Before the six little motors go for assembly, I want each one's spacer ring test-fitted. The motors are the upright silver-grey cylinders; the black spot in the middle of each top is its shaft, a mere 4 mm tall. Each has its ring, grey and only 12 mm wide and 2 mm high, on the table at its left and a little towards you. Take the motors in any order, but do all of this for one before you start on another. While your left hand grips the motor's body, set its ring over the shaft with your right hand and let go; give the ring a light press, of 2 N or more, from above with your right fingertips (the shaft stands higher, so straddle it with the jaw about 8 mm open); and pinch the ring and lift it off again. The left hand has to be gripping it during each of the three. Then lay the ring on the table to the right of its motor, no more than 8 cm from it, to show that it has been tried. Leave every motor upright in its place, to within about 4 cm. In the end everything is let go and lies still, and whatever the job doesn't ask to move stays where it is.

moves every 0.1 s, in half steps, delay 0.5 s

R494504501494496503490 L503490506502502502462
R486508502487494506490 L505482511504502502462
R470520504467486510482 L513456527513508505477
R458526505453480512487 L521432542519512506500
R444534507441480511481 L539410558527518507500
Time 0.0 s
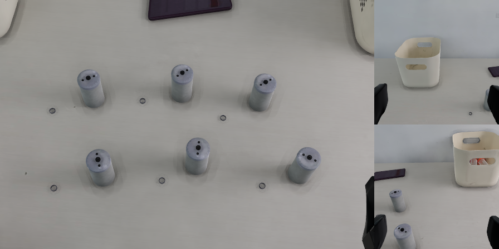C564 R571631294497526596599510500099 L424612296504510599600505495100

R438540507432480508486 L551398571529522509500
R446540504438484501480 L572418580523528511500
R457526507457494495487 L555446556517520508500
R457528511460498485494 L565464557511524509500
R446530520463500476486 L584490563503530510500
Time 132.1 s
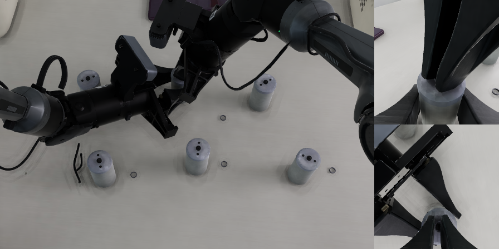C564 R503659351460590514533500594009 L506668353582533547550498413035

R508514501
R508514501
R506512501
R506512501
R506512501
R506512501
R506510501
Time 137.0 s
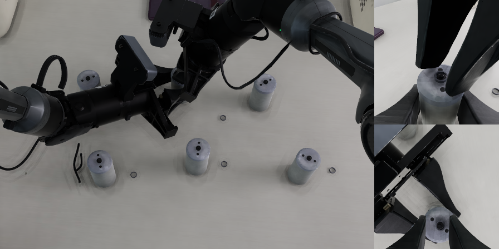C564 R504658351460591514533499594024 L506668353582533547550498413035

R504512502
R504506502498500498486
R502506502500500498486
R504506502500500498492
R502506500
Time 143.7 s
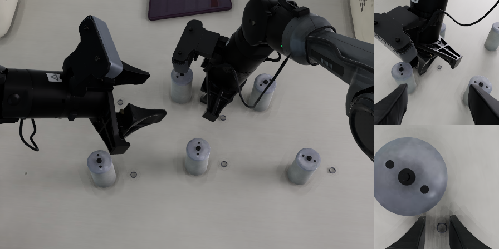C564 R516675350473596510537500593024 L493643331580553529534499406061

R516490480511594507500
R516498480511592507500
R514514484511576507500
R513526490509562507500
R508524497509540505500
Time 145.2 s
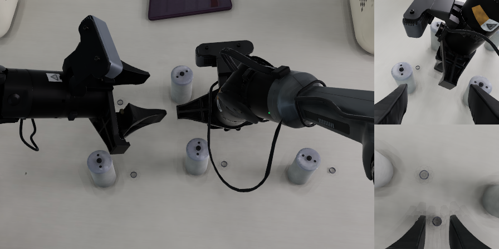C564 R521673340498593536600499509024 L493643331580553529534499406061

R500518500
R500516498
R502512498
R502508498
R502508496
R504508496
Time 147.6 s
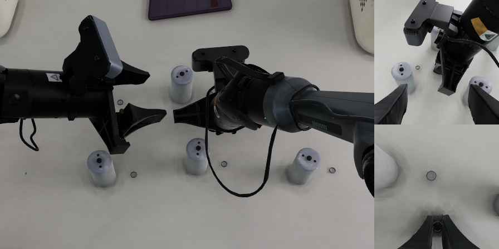C564 R520676340496593537599500511011 L493643331580553529534499406061

R488462520509500507500
R488464520509500505500
R488464520509502505500
R488464520509502505500
R490470517507500505500
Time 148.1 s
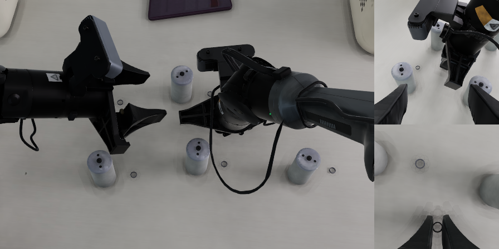C564 R523673337500594533599497510011 L493643331580553529534499406061

R493482511504500504500
R498492504
hold
hold
hold
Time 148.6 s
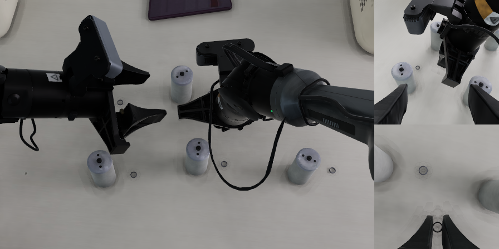C564 R522671339498594535600498510011 L493643331580553529534499406061

hold
R502494502500494500500
R504486502502488500500
R512470503502472500500
R516458502502460500500
R527448503502442498500
R530442502504430498500
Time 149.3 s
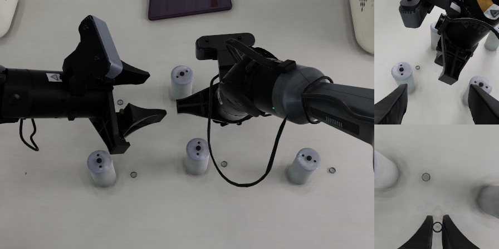C564 R521669340497593536600499510011 L493643331580553529534499406061

R538450502502420498500 L513506505
R542458501502414500500 L527510511
R545472505502412500500 L565526525
R543478509504410502500 L597544533
R544488511504412502500 L626558544
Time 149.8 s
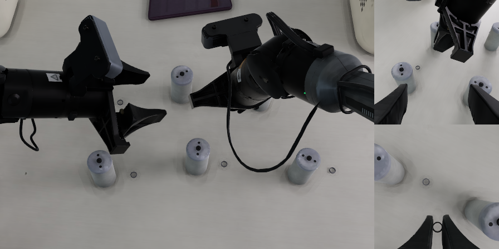C564 R525660342488592536594499533011 L493643331580553529534499406061

R543500509502416502500 L641564548
R539510504498428502500 L628560545
R532512502498440502500 L611554537498500502500
R520512498496458502500 L575542525
R512510497496472502500 L550532518
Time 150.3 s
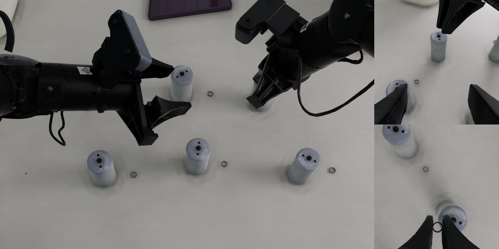C564 R535651344469592525561499580011 L504646335581551529534499406061

R504510498496484502500 L525524507
R500510498496492502500 L512518501
R498512496 L505516495
R496512496 L504516496
R496512496 L504516496
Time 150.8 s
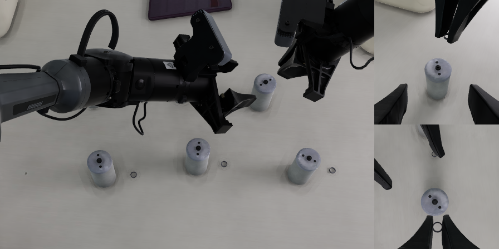C564 R543651347460591511522498598011 L527655344581551529534499406061

R498512496 L503516494
R498510496 L501514494
R498506498 L502508496
R500504498 L500504498
hold
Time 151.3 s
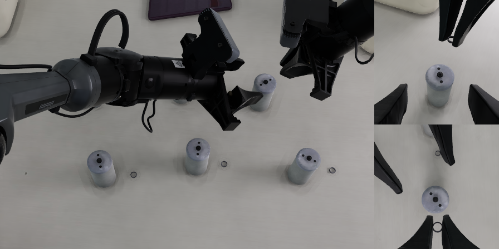C564 R543651347459591509517498599011 L529656345581551529535498406061

hold
hold
L509512505
L519522508
R484506502 L540542515
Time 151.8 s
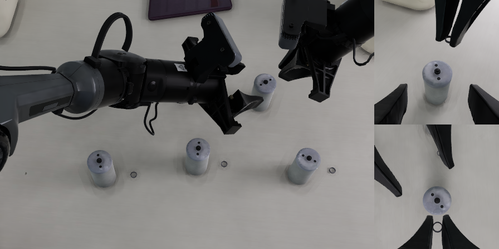C564 R543652346458591508517499599011 L530657344580552529534499406061

R468512506 L555556522
R463520508 L549548520
R461526513 L536536516
R476520515 L520514512
R487514514506504499500 L509500509
R495508511 L503492506
R497508508 L498490504
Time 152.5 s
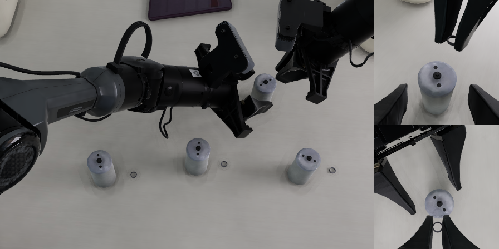C564 R541653346458591506516501599011 L536665346580553528534499406061

R497506506 L498492504502498498465
R496504504 L498496502502498498465
R498504504 L498496502500498498479
R498504504 L500498500500500498492
R498504504 L500496498500500498492
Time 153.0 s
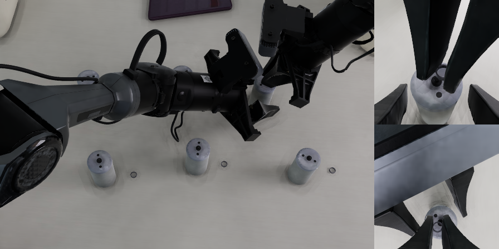C564 R537657346458591506516501599011 L539670347580554528534499406061

R498504502 L500498498500500498492
hold
hold
hold
hold
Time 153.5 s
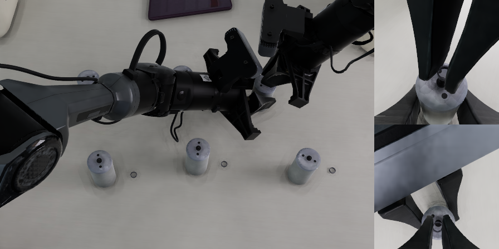C564 R537657347458591506516500599011 L539670348580553529534499406035

hold
R498502500
R496504500
R496504500
R498506500
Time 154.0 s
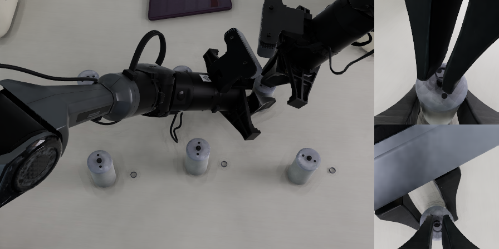C564 R537657347458591507517500599011 L539670348580553529535499406035

R500506500
hold
hold
hold
hold
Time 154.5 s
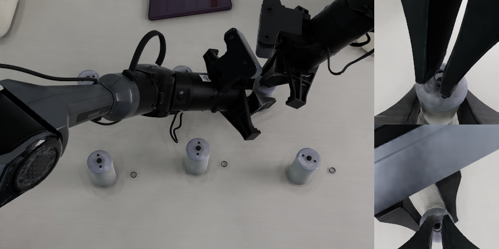C564 R537658347458591508517499599011 L539670348580553529535499406035

R500500500498500500508
R500500500498500500508
R500500500500500500505
hold
R500496502
hold
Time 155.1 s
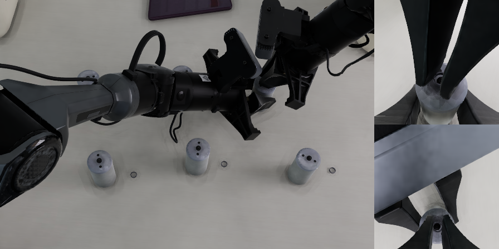C564 R537658347458591507517500599013 L539670348580553529535499406035

R504490500
R506484501
R504482502
R504480504
R504486502
R504492500
R504498500500500500490
R504502500500500500490
R506508499500500498495
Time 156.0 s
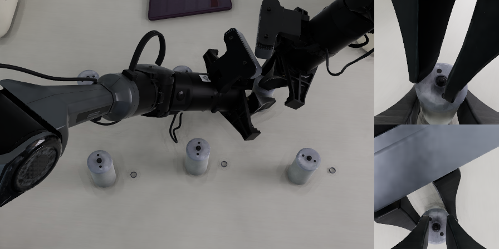C564 R537658347458591507517500599019 L539670348580553529535499406035

R506514499
R508518499
R508520497
R508516499
R508516499
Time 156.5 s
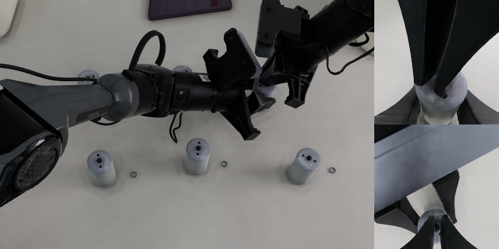C564 R537658348458590508517500599009 L539670348580553529535499406035

R508514499
R508514499
R508516499
R506514499
R506514499
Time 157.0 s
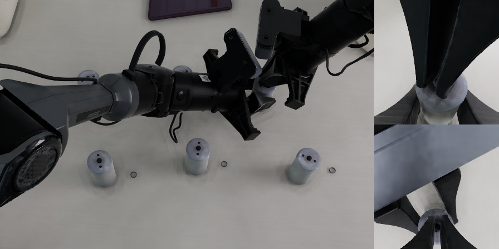C564 R537659347458590507517500599008 L539670348580553529535499406035

R506514499
R506512499
R506512499
R506512499
R506512499
R506512499
R506512499
R506512499
R506512499
R502494498
R498474496
R498476496
R498476496
R498478500
R496480498
R496482498
